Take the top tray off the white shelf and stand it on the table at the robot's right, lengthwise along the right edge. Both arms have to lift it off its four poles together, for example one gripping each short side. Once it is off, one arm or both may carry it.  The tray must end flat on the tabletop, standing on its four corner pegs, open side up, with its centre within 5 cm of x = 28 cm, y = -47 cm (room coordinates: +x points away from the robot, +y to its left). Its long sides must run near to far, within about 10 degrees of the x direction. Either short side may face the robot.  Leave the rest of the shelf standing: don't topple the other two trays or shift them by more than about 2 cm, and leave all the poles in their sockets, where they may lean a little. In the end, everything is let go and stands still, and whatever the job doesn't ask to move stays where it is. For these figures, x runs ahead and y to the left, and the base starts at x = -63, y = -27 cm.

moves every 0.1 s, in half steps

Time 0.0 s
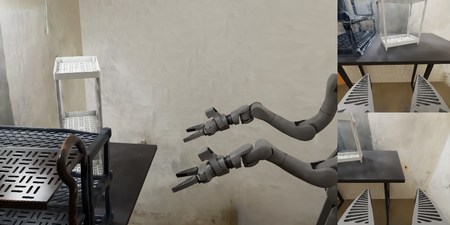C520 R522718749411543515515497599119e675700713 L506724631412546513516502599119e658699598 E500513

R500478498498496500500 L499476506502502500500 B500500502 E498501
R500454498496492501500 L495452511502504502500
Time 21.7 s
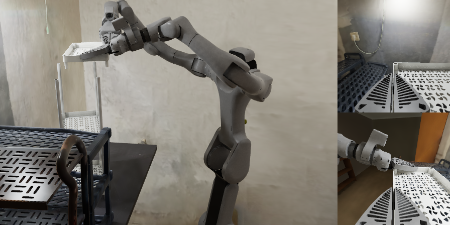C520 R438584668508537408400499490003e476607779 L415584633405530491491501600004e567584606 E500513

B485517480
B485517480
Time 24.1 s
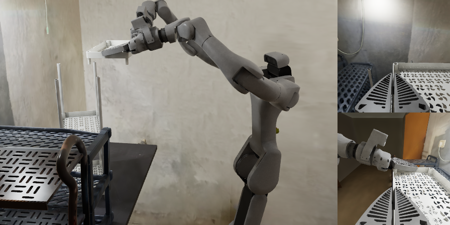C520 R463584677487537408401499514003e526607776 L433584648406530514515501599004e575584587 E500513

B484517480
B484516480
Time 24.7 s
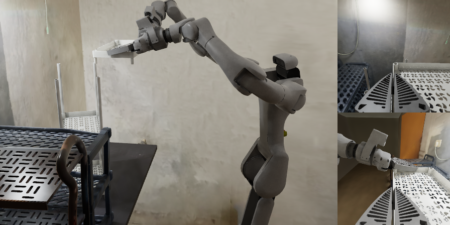C520 R470584678481537409402499520003e539607773 L438584651407530519520501598004e576584582 E500513

B492509492
B495506496
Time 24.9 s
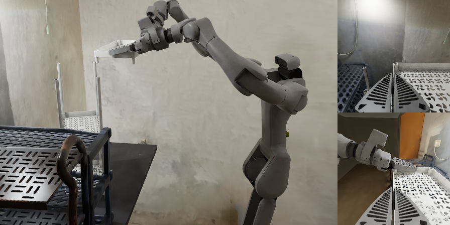C520 R472584678480537409402499521003e542607773 L440584652407530521522501598004e577584581 E500513

hold
hold
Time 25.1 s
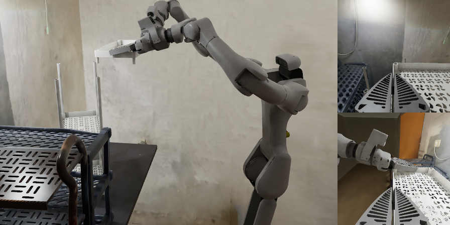C520 R473584678480537409402499521003e543607772 L440584652407530521522501598004e577584580 E500513

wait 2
L500500500500500500533
L500500500500500500533
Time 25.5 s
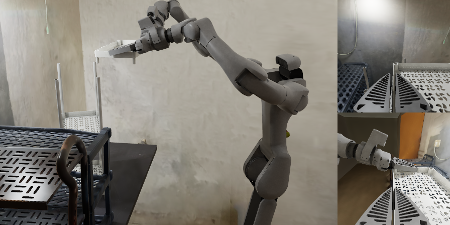C520 R473584678480537409402499521003e543607772 L440584652407530521522501598012e577584580 E500513

L500500500500500500524
L500500500500500500506
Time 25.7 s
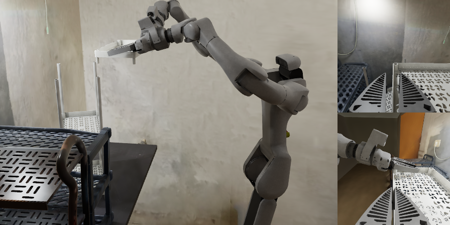C520 R473584678480537409402499521003e543607772 L440584652407530521522501598034e577584580 E500513

hold
hold
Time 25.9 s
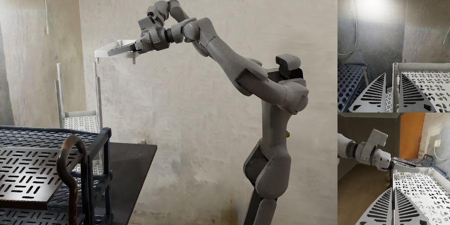C520 R473584678480537409402499521003e543607772 L440584652407530521522501598035e577584580 E500513

hold
L507484497
L513468496
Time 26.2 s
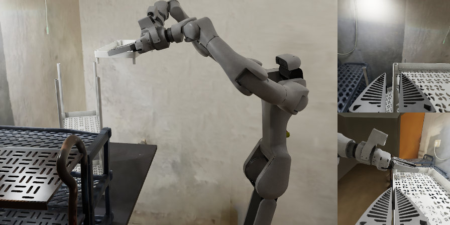C520 R473584678480537409402499521003e543607772 L441584652407531521522500597035e577584580 E500513

L530450493
L543444489
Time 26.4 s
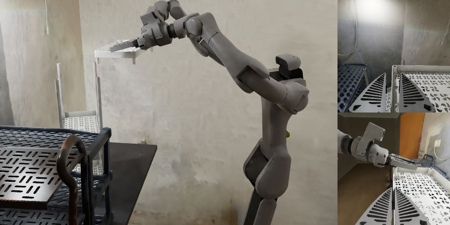C520 R473584678480537409402499521003e543607772 L443580652407531522523500597035e578582581 E500513

R484500507500506500498 L554448483e543468489
R469498515500512500498 L558456482e550470484
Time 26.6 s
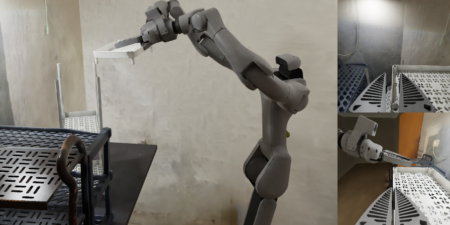C520 R471585679477538410403499524003e543607772 L450575651408531522523500597035e583579579 E500513

R444498527498520500498e509488508 L552458481
R431494536498526500498e509486506 L544464483
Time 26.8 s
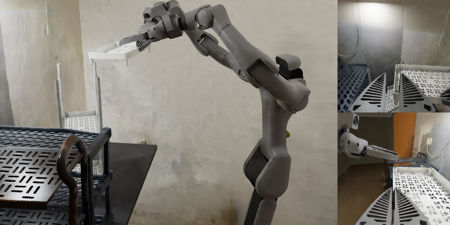C520 R467586681473538411404500529003e544607773 L454572650407531522523500597035e586577578 E500513

R414482548500532502498 L524482488
R406484546500534502498 L509490494e524480502
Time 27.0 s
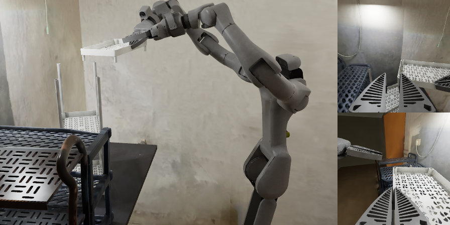C520 R458585686463537415408500539003e544606773 L456570649407530521523500597035e588577577 E500513

R400492547500536500498 L503498496e523476506
R400492549500536500498 L506482499
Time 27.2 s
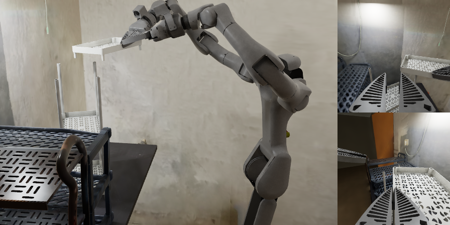C520 R445584692450538422416499554003e543604770 L456571648407531521522501597035e590574577 E500513

R400494549500536500498 L504486501
R402492548500534500498 L502496500
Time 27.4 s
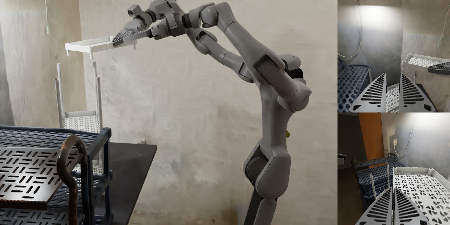C520 R434584697440538429423499564003e541603767 L457570649407530521523501597035e591574577 E500513

R402494548500532500498 L498502498e515484507
R402494548500532500498 Le519480507
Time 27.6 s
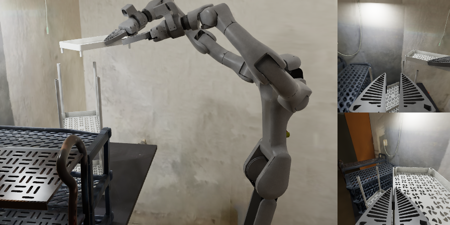C520 R424583703432538437432500573003e540601763 L456571648407531521522501598035e592573578 E500513

R402500548500534500498 L506484501
R402502548500534502498 L502496500
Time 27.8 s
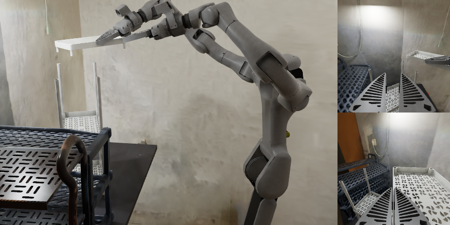C520 R414585709425539446441500581003e538600757 L457570648407530521522501597035e593572578 E500513

R407518544500532502498
R409532543500532502498
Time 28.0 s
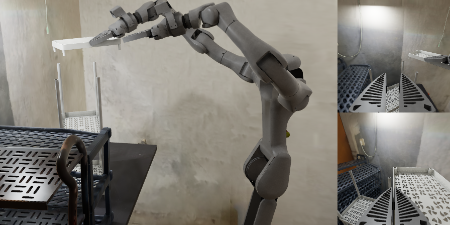C520 R408586713421539453449500586003e537599754 L457570648407530521522501598035e593572578 E500513

R420558539500530502498 Le515484509
R434574531497528504498 Le517482509
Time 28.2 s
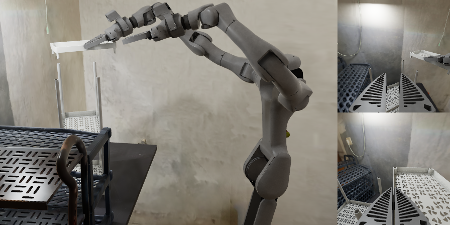C520 R398592718415538465462500592003e535604751 L456571648407531521522501598035e594571578 E500513

R451598524500522502498 L504488501
R466614522500520500498
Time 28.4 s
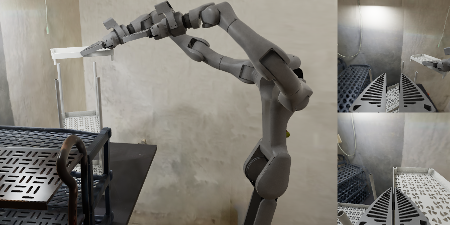C520 R394602721412538472469500595003e533612753 L457570649407530521522501597035e595570579 E500513

R481618515500516500498 L498504498
R490622510500512502498 L498504498
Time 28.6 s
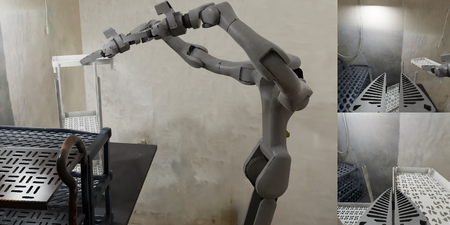C520 R393610722411538476473500596003e533620756 L457570648407530521522501597035e595570579 E500513

R501622506500510502498
R507622505500510500498 Le511488508
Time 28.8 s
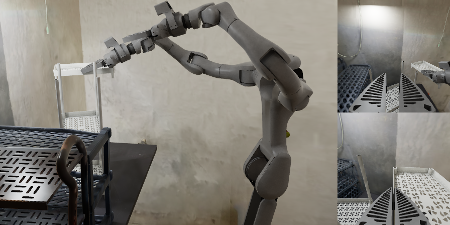C520 R394625723410538480478499597003e534632761 L456571648407531521522501598035e595569579 E500513

R512620502500508500498 Le513486508
R514616500498508502498 L504492503
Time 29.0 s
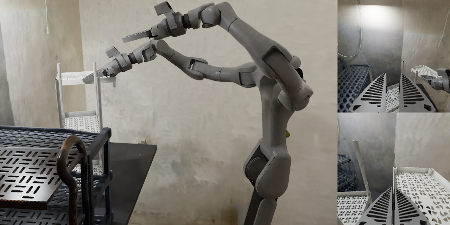C520 R395636723409538482480499598003e537641764 L457570648407530521522501597035e596568579 E500513

R516614503498508502498
R518616503498508502498
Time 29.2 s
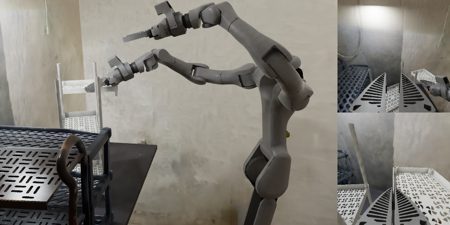C520 R397645723409538484482499598003e539647766 L457570649407530521522501597035e596568579 E500513

R522612504498510502498 L498504498
R524612502498510502498e539582509
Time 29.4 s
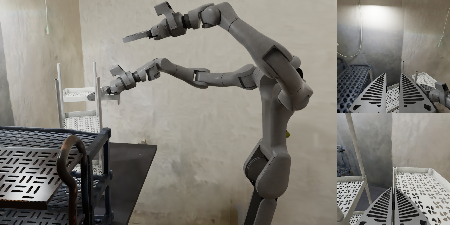C520 R399658724408538488486498599003e544656769 L457570648407530521522501598035e597568579 E500513

R528610503498510502498e540580503
R533622500498512500498
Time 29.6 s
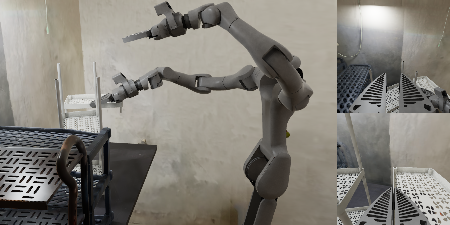C520 R402669724408538491490498599003e548664769 L457570648407530521522501598035e597568580 E500513

R536618500498512500498 Le509490508
R538606505498512502498 Le509488508
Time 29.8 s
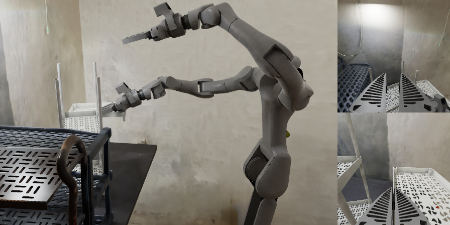C520 R406681724408538495494498600003e552670770 L456571648407530521522501598035e597568580 E500513

R543604508498514502498 L504490503
R547604508498516500498
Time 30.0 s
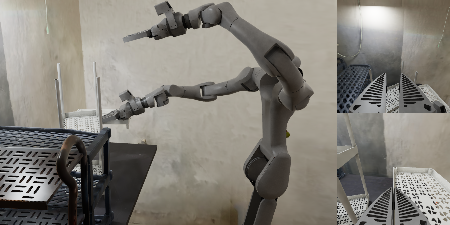C520 R410691726407538500499498600003e557675771 L457570648407530521522501597035e598567580 E500513

R550606505496516499498
R550604507496516501498e554568481
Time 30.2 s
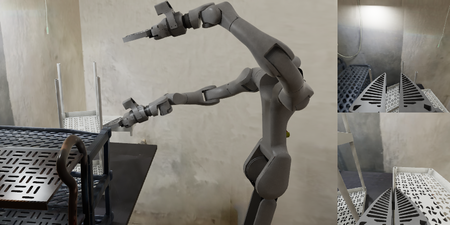C520 R414700727408538505505498600003e561681770 L457570648407530521522501597035e598567580 E500513

R544608506498512502498e556568473
R542616501496510499498
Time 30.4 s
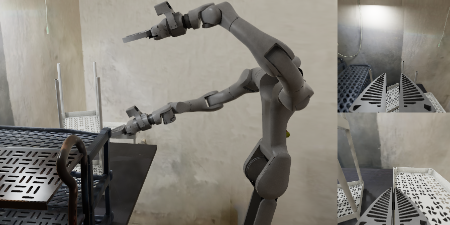C520 R418711727408538508508498600003e566687767 L457570648407530521522501598035e598567580 E500513

R526608503496508499498
R514596502498506502498
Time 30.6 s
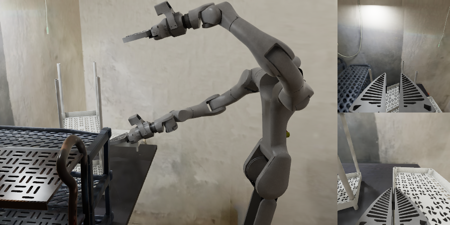C520 R421720728408538510510498599003e569690766 L457570648407530521522501598035e598567580 E500513

R504574501
R502562500e522528469
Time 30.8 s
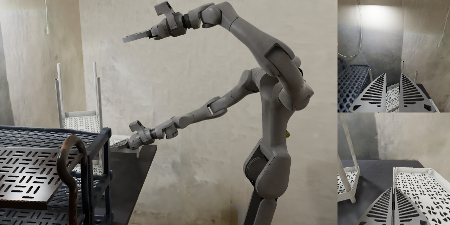C520 R421729728408538511511498599003e572693763 L457570648407530521522501597035e598567580 E500513

R500530500e516520478
R502512498 Le505492505
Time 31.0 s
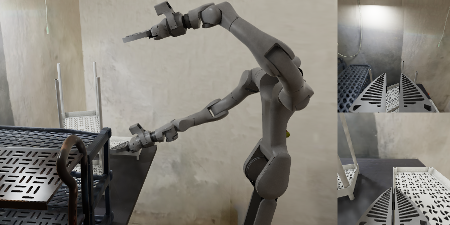C520 R421732728408538511511498599003e573694761 L457570648407530521522501597035e598567580 E500513

Le505492505
L502494500
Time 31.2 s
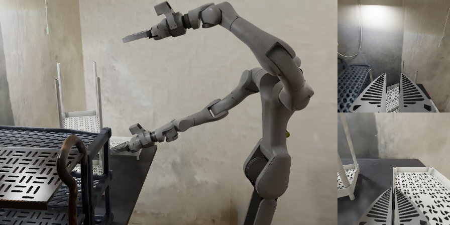C520 R421732727408538511511498599003e573695761 L457570648407530521522501598035e599566581 E500513

hold
hold
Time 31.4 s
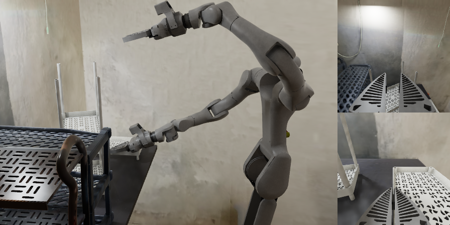C520 R421732727408537511511498599003e573695761 L457570648407530521522501597035e599566581 E500513

hold
hold
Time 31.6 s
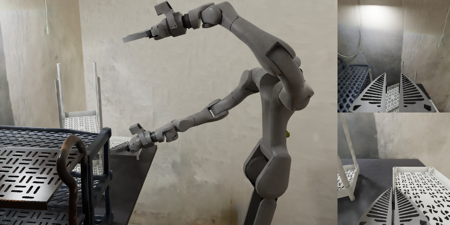C520 R421732727408537511511499599003e573695761 L457570648407530521522501597035e599566581 E500513

R500500502498500500534
R500500502498500500534
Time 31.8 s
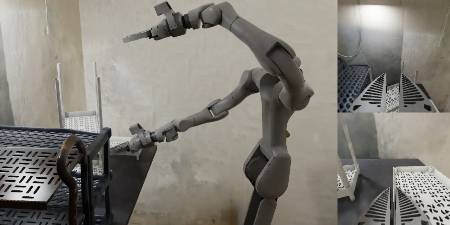C520 R421732727408538511511499599022e573695761 L457570648407530521522501597035e599566581 E500513

R500498502500500500524
R500498502500500500505
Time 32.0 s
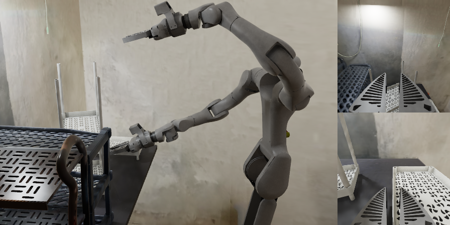C520 R421732727408538511511500599035e573695761 L457570648407530521522501597035e599566581 E500513

hold
hold
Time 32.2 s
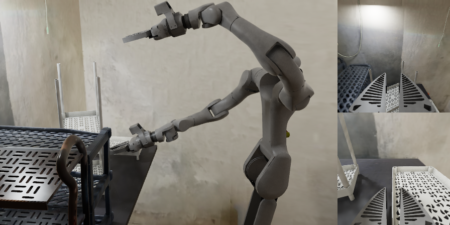C520 R421732728408538511512499599035e573695761 L457570648407530521522501597035e599566581 E500513

hold
R504482499
R511468498
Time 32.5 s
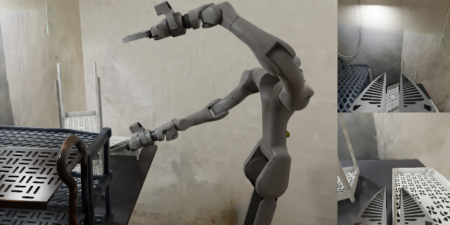C520 R421729728408537511512501599035e573694762 L457570648407530521522501597035e599566581 E500513

R525456496
R538454495
